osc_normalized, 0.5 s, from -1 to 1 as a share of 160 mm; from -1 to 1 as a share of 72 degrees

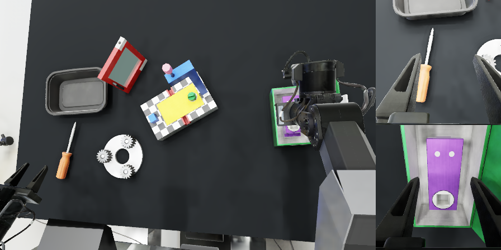R 408 -317 95, 26 2 -97, 8 -100 0, 53. L 247 344 176, 82 -7 -57, -8 -100 0, 54. Camera 299 -196 730, 11 22 -97, 2 -97 -22

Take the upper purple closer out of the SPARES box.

[-0.045, -0.004, -0.119, 0.000, 0.001, 0.000, -0.16, 0.000, 0.000, 0.000, 0.000, 0.000, 0.000, -0.16]
